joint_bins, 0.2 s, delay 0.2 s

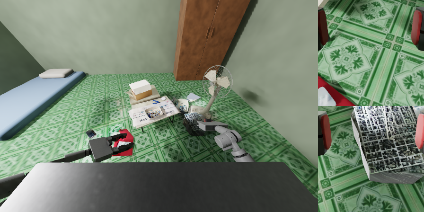R joints 103 -89 72 90 -12 -58 -158, 692 -423 151, 73 -3 -68, -2 -100 2, 106. L joints -57 -33 121 -106 10 -9 -36, 499 292 122, 53 -62 -58, -75 -66 1, 106. Torso joints 237. Base. Camera 134 -1 923, 71 1 -70, 0 -100 -1

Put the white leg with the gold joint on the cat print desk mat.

128 128 128 128 128 128 128 255 128 128 128 128 128 128 128 255 128 136 126 127
